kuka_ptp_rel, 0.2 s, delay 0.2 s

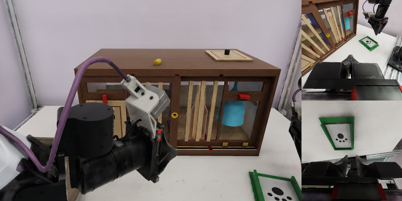R joints -11 87 62 -67 -1 3, 208 -343 99, -2 1 -100, -24 -97 -1, 30. L joints -67 78 23 50 -19 -1, 200 -29 164, 66 -75 -9, -75 -66 -1, 0. Camera -145 6 425, 92 2 -40, 2 -100 0

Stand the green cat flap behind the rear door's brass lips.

R: PTP_REL {A1 -0.16, A2 0.85, A3 -0.83, A4 1.56, A5 -0.15, A6 -0.06}
R: GRIP(29.1)
